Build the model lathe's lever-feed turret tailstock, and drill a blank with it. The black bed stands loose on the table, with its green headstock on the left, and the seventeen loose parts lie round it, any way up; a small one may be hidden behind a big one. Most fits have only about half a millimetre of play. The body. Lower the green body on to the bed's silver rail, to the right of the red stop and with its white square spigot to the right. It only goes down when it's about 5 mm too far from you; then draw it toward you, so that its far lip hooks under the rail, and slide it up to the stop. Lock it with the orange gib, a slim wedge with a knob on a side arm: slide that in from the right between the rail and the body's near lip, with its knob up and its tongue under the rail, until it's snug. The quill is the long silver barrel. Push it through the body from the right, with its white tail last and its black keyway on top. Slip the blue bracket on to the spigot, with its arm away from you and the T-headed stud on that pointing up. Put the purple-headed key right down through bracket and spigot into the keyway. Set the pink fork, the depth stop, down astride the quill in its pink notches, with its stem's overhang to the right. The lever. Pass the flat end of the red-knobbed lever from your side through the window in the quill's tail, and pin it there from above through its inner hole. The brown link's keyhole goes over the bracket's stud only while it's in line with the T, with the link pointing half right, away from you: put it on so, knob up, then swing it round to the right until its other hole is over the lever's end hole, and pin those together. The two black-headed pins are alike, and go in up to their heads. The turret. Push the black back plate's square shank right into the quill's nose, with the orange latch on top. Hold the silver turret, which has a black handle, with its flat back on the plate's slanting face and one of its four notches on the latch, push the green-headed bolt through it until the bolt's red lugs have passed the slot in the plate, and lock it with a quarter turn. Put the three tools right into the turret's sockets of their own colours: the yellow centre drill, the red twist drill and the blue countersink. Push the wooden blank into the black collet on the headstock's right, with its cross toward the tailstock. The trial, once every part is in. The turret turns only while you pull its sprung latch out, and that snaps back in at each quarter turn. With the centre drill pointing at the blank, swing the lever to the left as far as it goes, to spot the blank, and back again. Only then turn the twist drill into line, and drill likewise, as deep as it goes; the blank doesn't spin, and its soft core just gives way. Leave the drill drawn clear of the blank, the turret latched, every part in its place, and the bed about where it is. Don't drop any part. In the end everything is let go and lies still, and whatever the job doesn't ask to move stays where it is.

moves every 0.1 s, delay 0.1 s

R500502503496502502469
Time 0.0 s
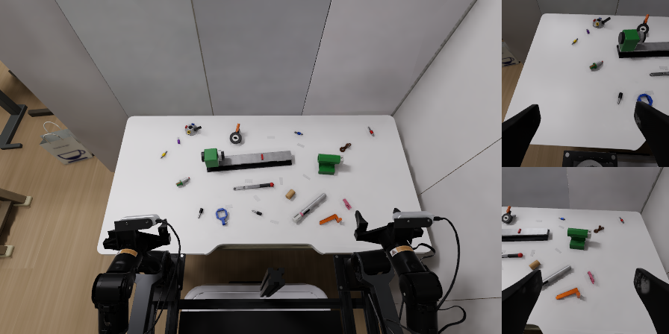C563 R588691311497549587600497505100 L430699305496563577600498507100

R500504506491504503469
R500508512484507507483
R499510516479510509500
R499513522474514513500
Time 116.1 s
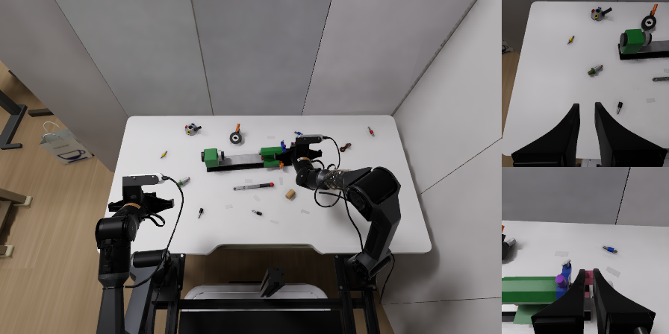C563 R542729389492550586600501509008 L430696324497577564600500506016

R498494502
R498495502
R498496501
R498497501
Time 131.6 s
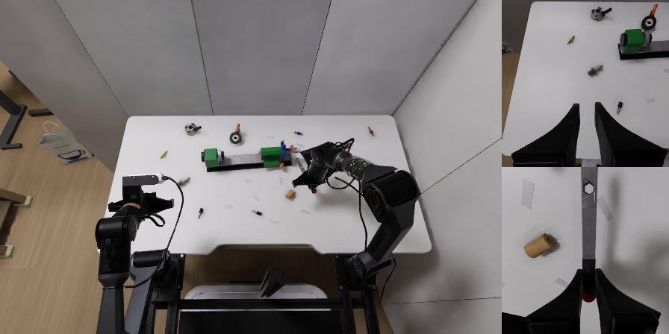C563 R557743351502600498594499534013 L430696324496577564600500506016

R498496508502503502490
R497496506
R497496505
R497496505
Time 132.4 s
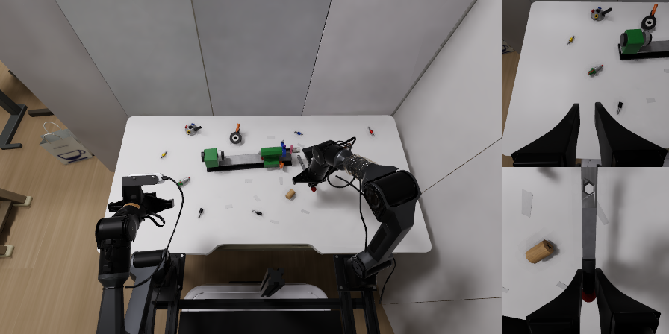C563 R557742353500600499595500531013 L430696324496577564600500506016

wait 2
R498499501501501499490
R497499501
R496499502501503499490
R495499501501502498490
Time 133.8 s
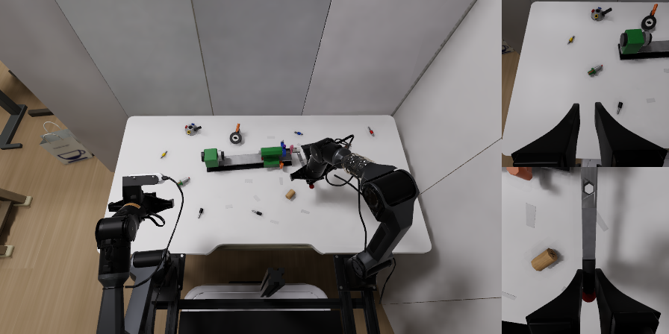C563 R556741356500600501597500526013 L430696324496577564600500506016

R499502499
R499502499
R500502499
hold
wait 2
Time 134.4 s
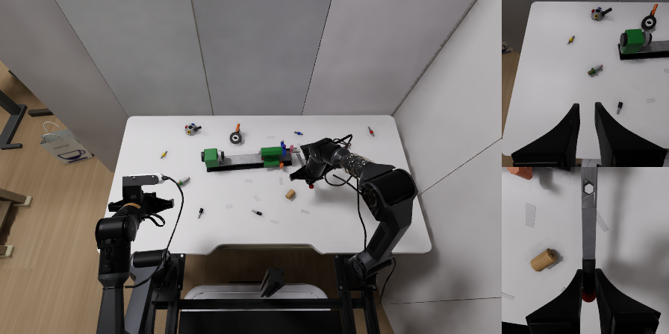C563 R555741356501600501596499527013 L430696324496577564600500506016

R500501500
R499501501
R499500502
R498500504
R498500506
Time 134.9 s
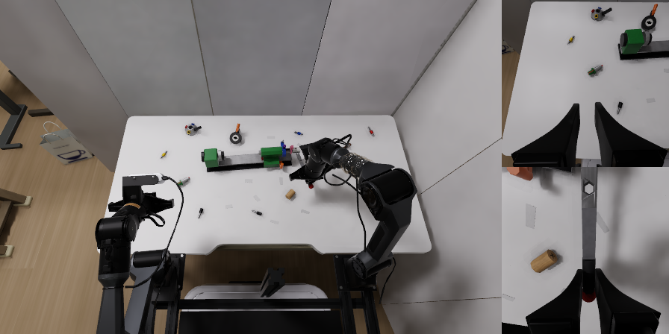C563 R555741356501600501596498527013 L430696324496577564600500506016

R498500507
R498499506
R499499506
R499500507
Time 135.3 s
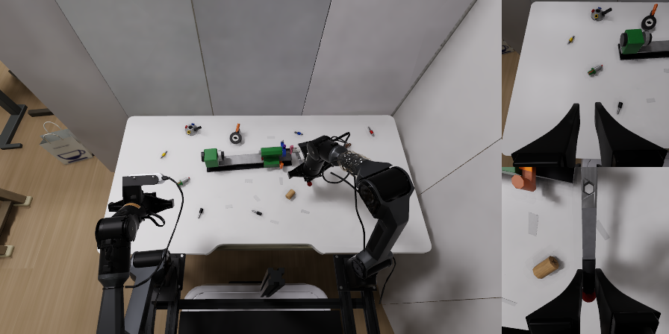C563 R554741359501600502596499527013 L430696324496577564600500506016

R499500506
R499500506
R499500507
R500499506
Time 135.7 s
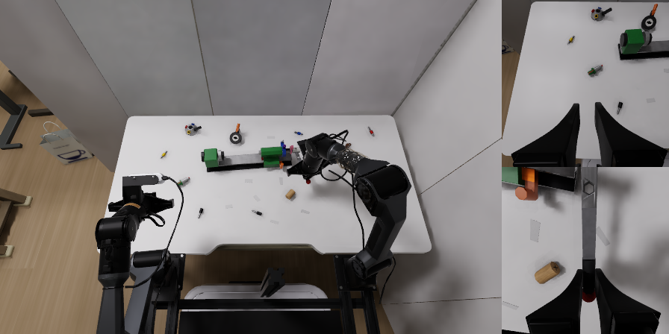C563 R553742361501600502596498527013 L430696324496577564600500506016

R500499506
R500500507
R500500506
R500500506
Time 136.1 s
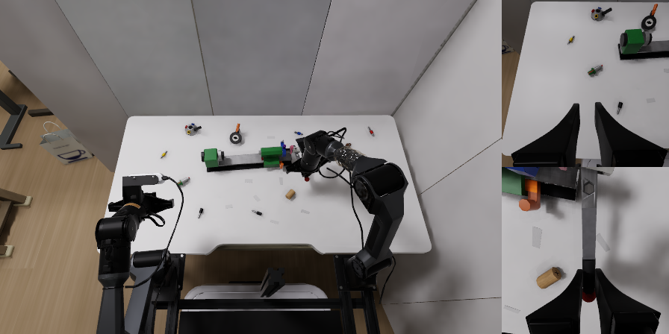C563 R552742363501600502596498527013 L430696324496577564600500506016

R500500506
R500500506
R500500506
R500500507
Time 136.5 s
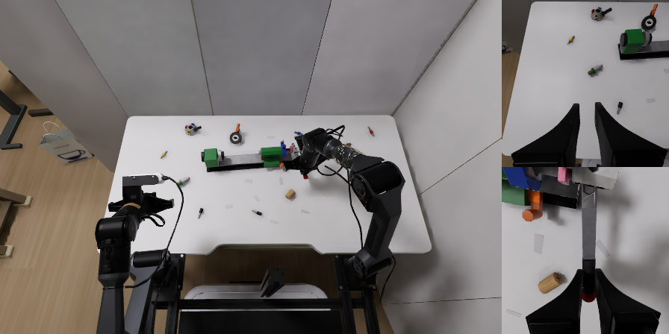C563 R551742366501600502596498527013 L430696324496577564600500506016

R500500506
R501500504
R501500503
R502500503
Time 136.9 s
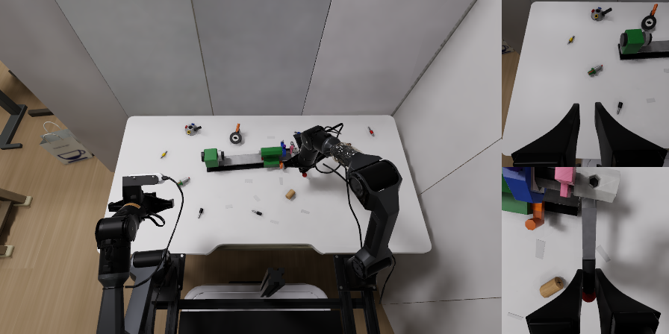C563 R550742368501600502596498527013 L430696324496577564600500506016

R502501503
R502501502
R503501501
R503501500
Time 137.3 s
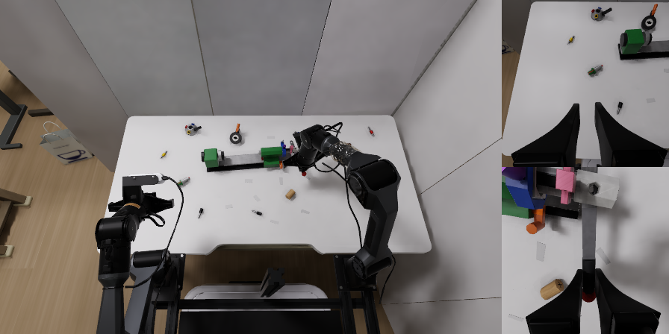C563 R550742369501600502596498527013 L430696324496577564600500506016

R503501500
R503501499
R503500499
R502500499
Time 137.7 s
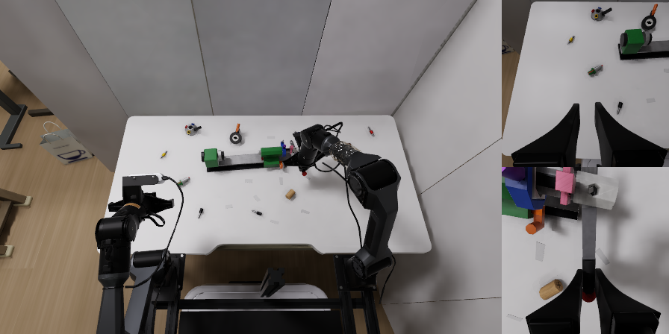C563 R550742369501600502596498528013 L430696324496577564600500506016

hold
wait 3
R499500498500502500490
R499500498499503500490
R499500498499503501490
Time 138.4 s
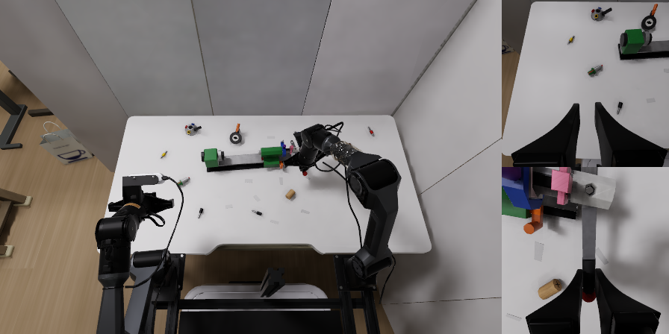C563 R551741369501600502596498527013 L430696324496577564600500506016

R498500497499503501490
R499500498
hold
hold
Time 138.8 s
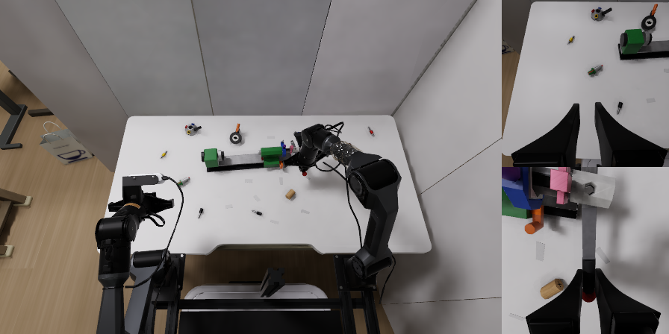C563 R551741369501600501597499526013 L430696324496577564600500506016

hold
R500500499500501499515
R500500499500501499515
R499500499500500500511
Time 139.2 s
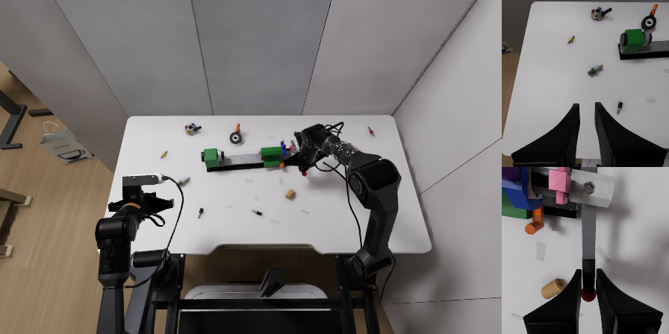C563 R550741369500600501597499524015 L430696324496577564600500506016

hold
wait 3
R500490501
R500481501
R494475495506495501500
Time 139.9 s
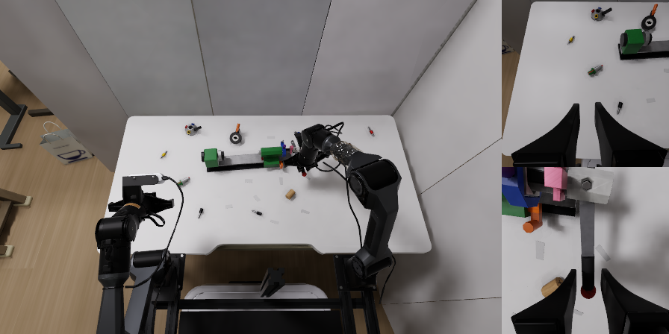C563 R551741368501600500597499523026 L430696324496577564600500506016

R488472489511491502500
R477483477519482505500
R470494471525476507500
R465501467528472511520
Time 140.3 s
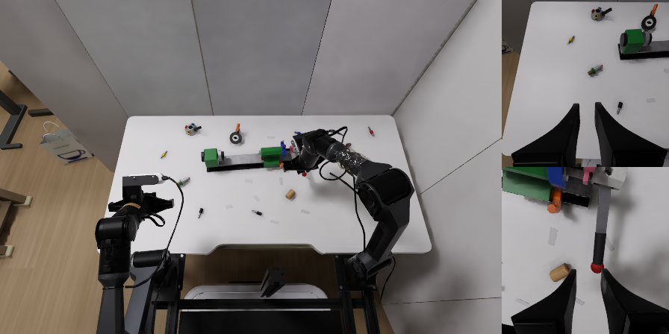C563 R547734361497599511594499534026 L430696324496577564600500506016

R462502468529471513520
R460501467528470517509
R458500465527470519500
R455501461524470523500
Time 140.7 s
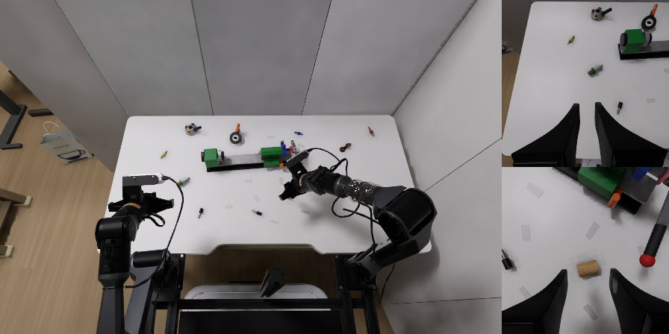C563 R537737348476591534579498561045 L430696324496577564600500506016

R453501458521470525500
R454502458515473526500
R457504460510476525500
R467510470506483519500
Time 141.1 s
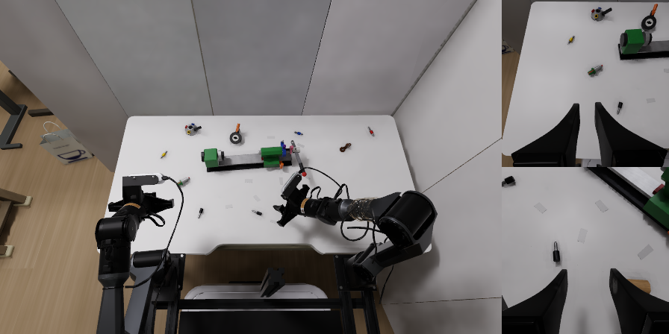C563 R526740335446575539559500581045 L430696324496577564600500506016

R476513480504488514500
R486512490503493508500
R492510496503497504500
R496505499502498502500
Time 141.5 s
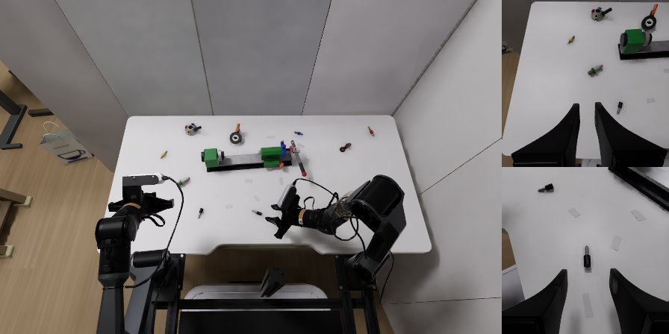C563 R518745327429563532545506589045 L430696324496577564600500506016

R497502500
R498500501
R498499500
R498499500
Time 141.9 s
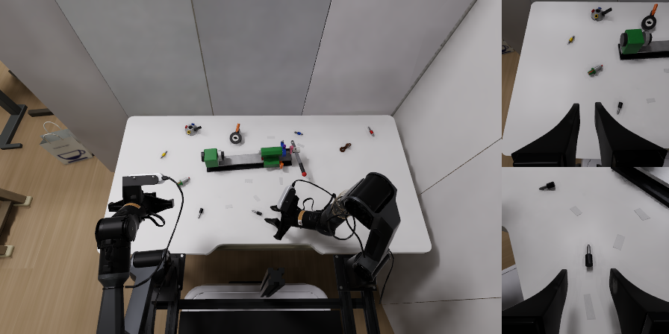C563 R517747326429563531544506589045 L430696324496577564600500506016

R498499500
R498499501
hold
hold
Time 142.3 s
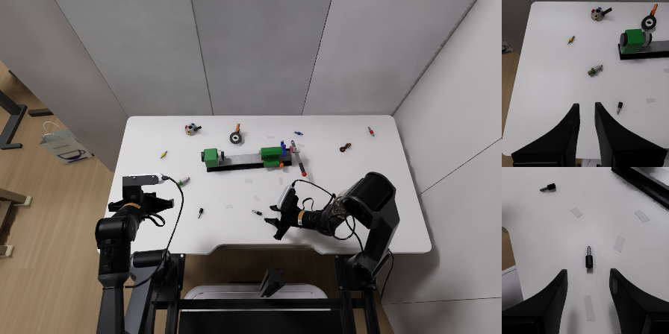C563 R517746327428562531544506590045 L430696324496577564600500506016

hold
R497502501501500500482
R495505503501501500482
R492509506502501499491
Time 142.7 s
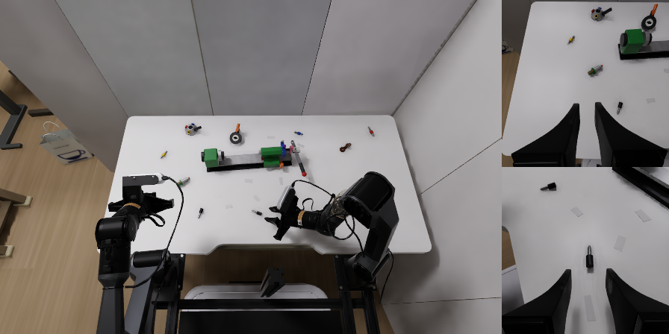C563 R517747326428562531543505590032 L430696324496577564600500506016

R488512509503502499500
R486513510
R485513510
R486511509
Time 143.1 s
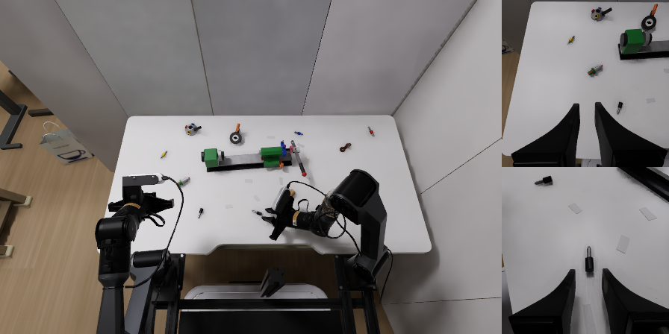C563 R514752328429563533544503590028 L430696324496577564600500506016

R488509508
R491505506
R493503505
R496501503
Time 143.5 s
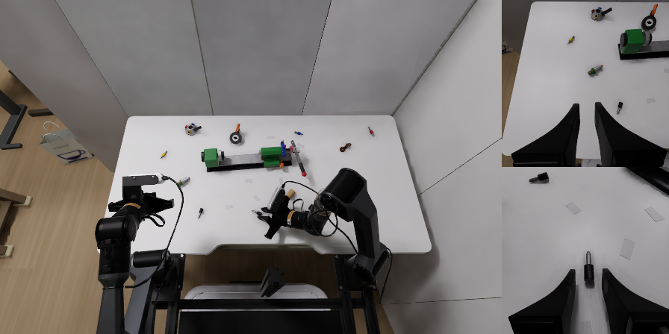C563 R510755330429563533544503590028 L430696324496577564600500506016

R497500503
R498499502
R498499502
R498499502
R498498502
